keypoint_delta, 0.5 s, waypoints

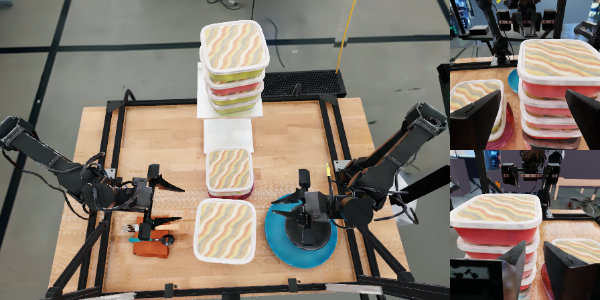R 134 671 118, -96 27 5, 4 -2 100, 17. L -119 669 125, 96 27 -3, -4 3 -100, 65. Camera 968, 0 92 38, 100 0 0

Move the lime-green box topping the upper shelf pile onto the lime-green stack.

R509483671504500483498503474 L509481631506500515491503524
